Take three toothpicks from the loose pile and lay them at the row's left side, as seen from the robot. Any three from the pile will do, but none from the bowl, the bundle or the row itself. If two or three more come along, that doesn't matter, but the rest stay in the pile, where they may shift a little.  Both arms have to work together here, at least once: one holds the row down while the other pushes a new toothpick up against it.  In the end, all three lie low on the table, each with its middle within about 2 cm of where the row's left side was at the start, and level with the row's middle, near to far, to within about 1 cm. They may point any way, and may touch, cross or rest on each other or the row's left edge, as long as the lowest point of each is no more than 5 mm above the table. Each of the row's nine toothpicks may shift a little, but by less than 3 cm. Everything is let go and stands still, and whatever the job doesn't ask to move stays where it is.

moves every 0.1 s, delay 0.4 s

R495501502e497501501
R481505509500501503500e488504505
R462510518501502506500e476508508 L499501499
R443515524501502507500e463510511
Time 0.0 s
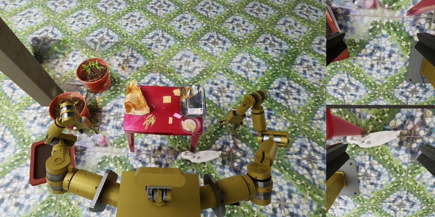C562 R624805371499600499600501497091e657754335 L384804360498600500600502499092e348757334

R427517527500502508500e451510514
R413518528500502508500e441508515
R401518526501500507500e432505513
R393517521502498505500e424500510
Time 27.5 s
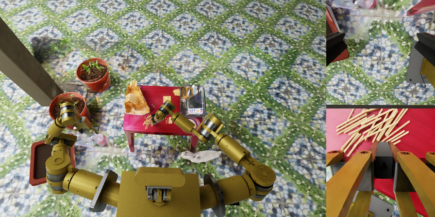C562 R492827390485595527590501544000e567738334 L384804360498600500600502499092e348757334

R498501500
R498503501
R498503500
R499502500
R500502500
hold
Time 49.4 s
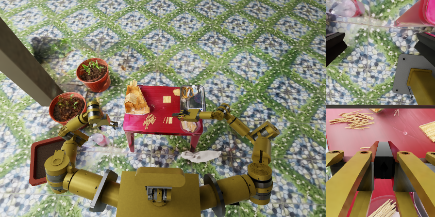C562 R529810399433567532544500590000e651757334 L418816374496600507600504508092e371757346

L582504529519506502500e562488505
L583498527521508500500e560487501
L581493523521509499500e555486497
L577488518520510499500e552486494
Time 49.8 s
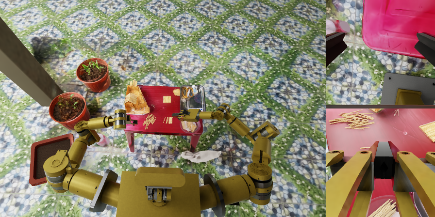C562 R529810399433567532544500590000e651757334 L451823387493596527600505508092e395754350

L572484514519510498500e546487492
L564483509516510498500e539489491
L552484505513509498500e531491491
L540487501510507498500e523493493
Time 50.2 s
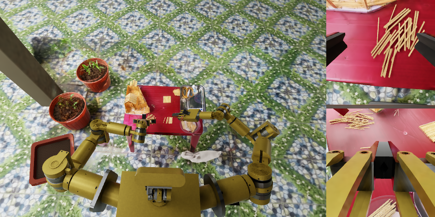C562 R529810399433567532544500590000e651757334 L484821396499583555600502498092e416749350

L523492500506504499500e514495495
L509496500e507498498
L502499500
hold
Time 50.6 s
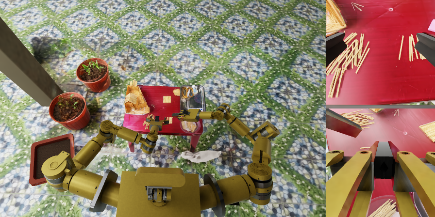C562 R529810399433567532544500590000e651757334 L506815398510571570599500486092e429746347

hold
hold
R499505500 L501504500500500500460
R499510500 L501508500500500501460
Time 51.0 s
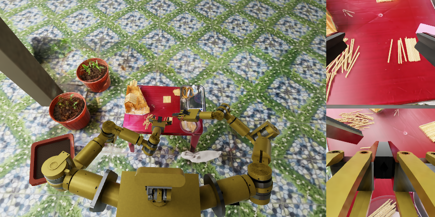C562 R529810399433567532544500590000e650758334 L508814398511570571599500485092e431745346

R498513499 L500510500500500501460
R498513499 L500510499500500500460
R499509499 L500506499500500500460
R499508499 L500506500500500500466
R499508499 L500507500500500500485
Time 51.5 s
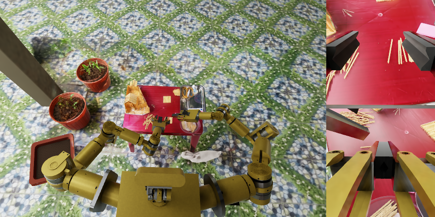C562 R529812399433567532543500590000e650759334 L508816399511569571599500485046e432745345

R499508499 L500507500
R499508499500501500500 L500506500
R499508499 L500506500
R499508499 L500506500
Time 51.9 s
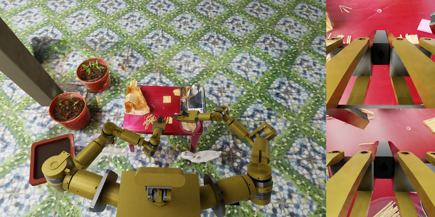C562 R528816399433567532543500590000e649761333 L509819398511569571599500484000e432747344

R499506500 L500505500
R499505499 L500504499
R500505499 L500504499
R500505500 L500504500
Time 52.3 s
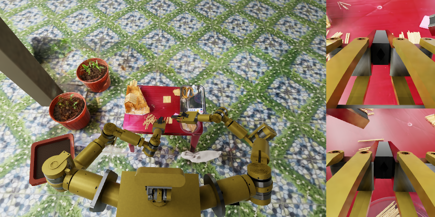C562 R528819399433567533544500590000e649762332 L509821399511569571599500485000e432748344

R499505500 L500503500
R499504499 L500503500
R499504499 L500503500
R500503500 L500503500
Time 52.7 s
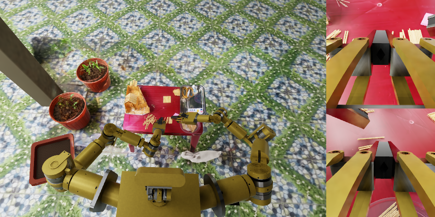C562 R528821399433567533544500590000e649763331 L509822399511569571599500484000e432749343

R500503500 L500502499
R500503500 L500502499
R500503499 L500502500
R500502499 L500502500
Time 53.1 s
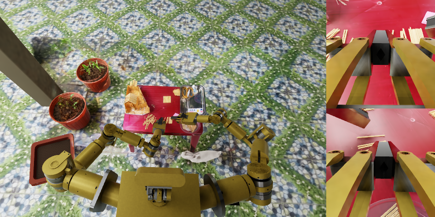C562 R528822399433567533544500590000e648764331 L509823399511569571599500485000e432749343

R499503499 L500502500
R499503500 L500503500
R500503500 L500502500
R500502500 L500502499
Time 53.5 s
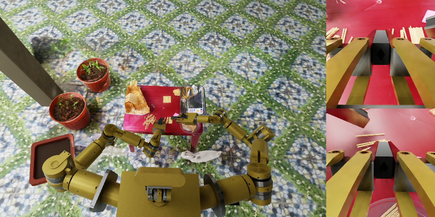C562 R528823399433567533544500590000e648764331 L509824399511569571599500485000e432750343

R500503500 L500502500
R499503500 L500503500
R499502499 L500502500
Le501496502
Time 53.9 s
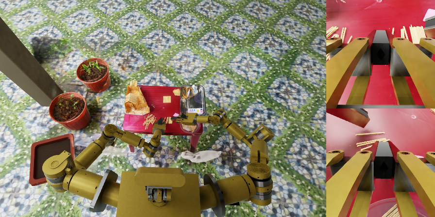C562 R527824399433567533544500590000e648764331 L509825399511569571599500485000e432750343

Le501495502
hold
hold
hold
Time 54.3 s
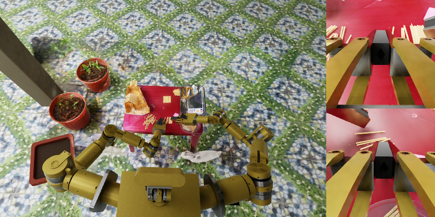C562 R527825399433567533544500590000e648765330 L509826399511569571599500485000e432750343

L500501500
R500500501 L500502501
R500501501 L500502501
R499501500 L500503502
R499501500 L500502501
R498502501
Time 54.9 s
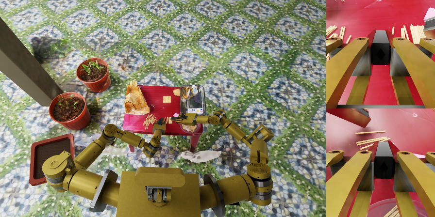C562 R527825399433567533544500590000e648765330 L509826399511569571599500484000e433749343

R498502501
R498501501 L500501500
R499501501
R499501501
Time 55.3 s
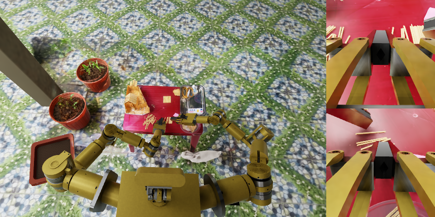C562 R527825399433567533544500590000e647765330 L509826399511569571599500484000e433749343

R499501500
R499502500
R499502501
R499502501
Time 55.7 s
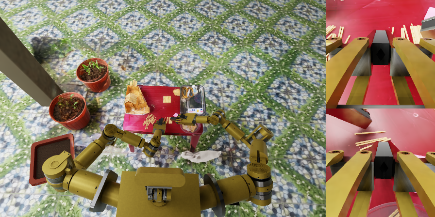C562 R526826399433567533544500590000e646765331 L509826399511569571599500484000e433749343

R498501501
R498501501
hold
hold
R499501500
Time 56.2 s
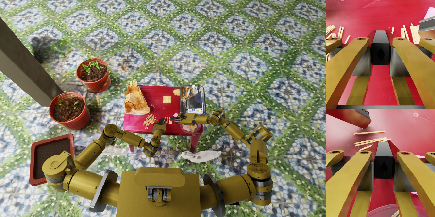C562 R526826400433567533544500590000e646766331 L509826399511569571599500484000e433749343

R499502501
R499502501
R500500500
R500500500
hold
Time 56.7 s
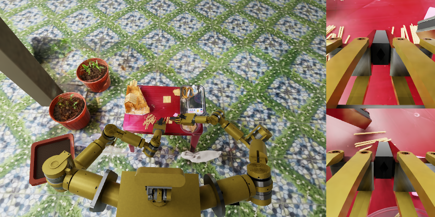C562 R525827400433567533544500590000e645766331 L509826399511569571599500484000e433749343

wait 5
L500501500
L500501500
L500502500
L500502500
L500502500
L500502500
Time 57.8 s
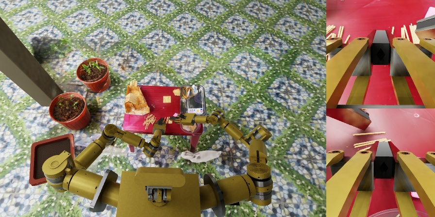C562 R525827400433566533544500590000e645766331 L509827399511569571599500484000e433749343

L500502500
L500500500
hold
hold
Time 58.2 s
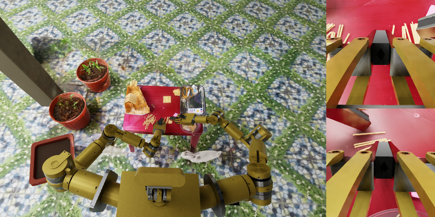C562 R525827400433566533544500590000e645766331 L509828399511569571599500485000e433750342

hold
L504500500
L507500500
R499501501 L509500499
R499501501 L508500499
R499501500 L505500500
L505500500
L505500499
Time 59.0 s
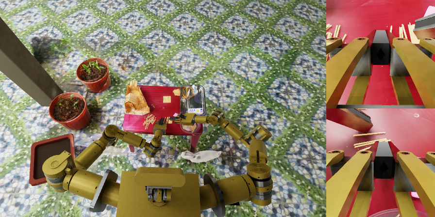C562 R525827400433566533544500590000e645766331 L511828399511569571599500485000e434750341

L506499499
L505500500
L505500500
L504500499
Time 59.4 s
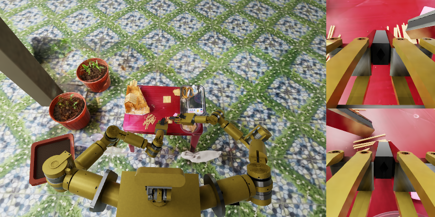C562 R525827401433566533544500590000e645766331 L513828399511569572599500485000e437749340

L504500499
L504500500
L503500500
L503500499
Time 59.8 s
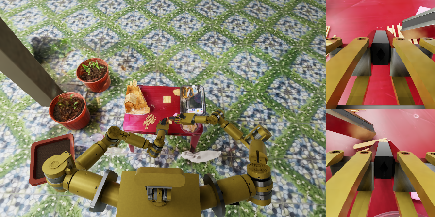C562 R525827401433566533544500590000e645766331 L515828399511569572599500485000e438749339

L503500499
L503500500
L503500500
hold
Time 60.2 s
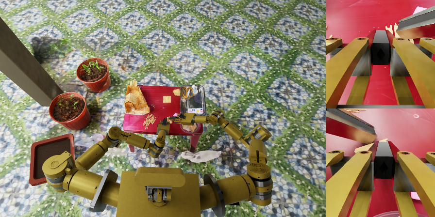C562 R525827401433566533544500590000e645766331 L516828399511569572599500485000e440749338

L502500500
L503500500
R500500500 L503500499
L503500499
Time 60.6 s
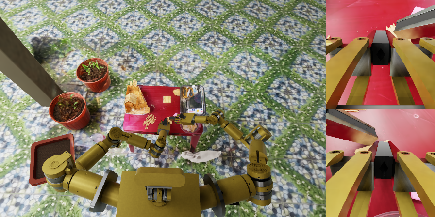C562 R525827401433566533544500590000e645766331 L517828399511569572599500485000e441749338

R500500499 L503500499
L503500499
L504500499
L503500499
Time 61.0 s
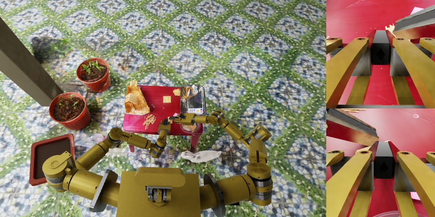C562 R525827401433566533544500590000e645766331 L518828399510569572599500485000e441749337

L502500499
R501500500 L501500499
hold
L500500500
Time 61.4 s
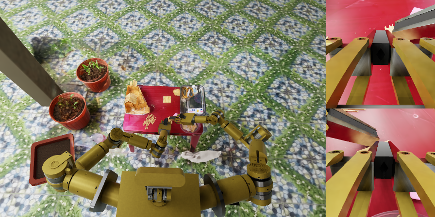C562 R525827401433566533544500590000e645766331 L518828400510569572599501485000e442749337

hold
hold
hold
hold
hold
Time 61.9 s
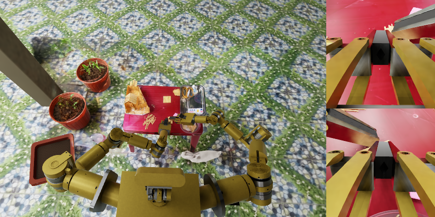C562 R525827401433566533544500590000e645766331 L518828399510569572599501485000e442749337

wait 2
L496500500
L492499500
R499496501 L491495502
R498493501 L492492503
R503487500 L489486500
R509483499 L486483496
R516476500501500500525 L480477494500500500525
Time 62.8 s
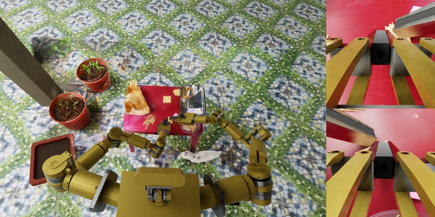C562 R525827400433567533544500590000e645766331 L517827399511569571599500484000e440748339

R520471500501500500525 L476472492500500500525
R522469500501500500540 L474469492500500500540
R522469500500501500535 L475469492500500500534
R521470500500501499540 L476470492500500499540
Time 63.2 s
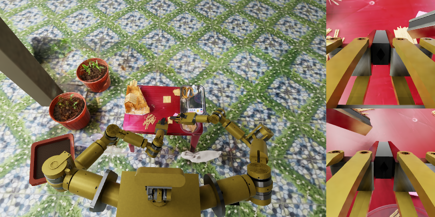C562 R527821399433567532544500590003e648763332 L510821397511570571599501484003e434746343

R520471501501500499535 L476471492500500499534
R516476501501500500533 L481477494500500500532
R513482501501500500520 L486483496501500500519
R507491501501500500509 L493491498501500500509
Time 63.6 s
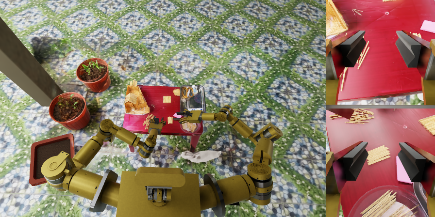C562 R535809397433567532544501590057e656756332 L500808393511569571599500484058e427743348

R502497502 L498497500
hold
hold
hold
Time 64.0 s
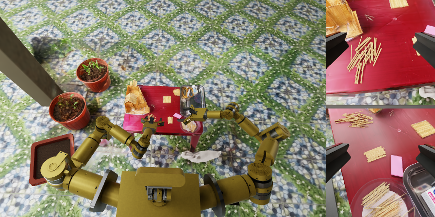C562 R540801397433567533544500590089e660752332 L494801391511569572599501484090e423741351

hold
hold
hold
hold
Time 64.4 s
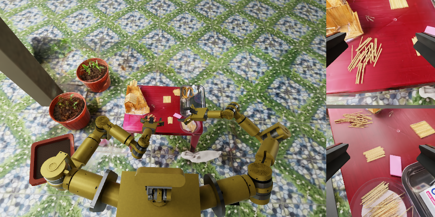C562 R540801397433567533544500590089e661751332 L494801391511569572599500484090e423741351

hold
hold
hold
hold
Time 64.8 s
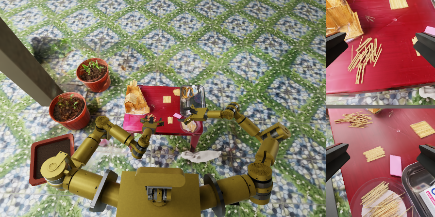C562 R540801397433567533544500590089e661751332 L494801391511569572599500484090e423740351

hold
hold
hold
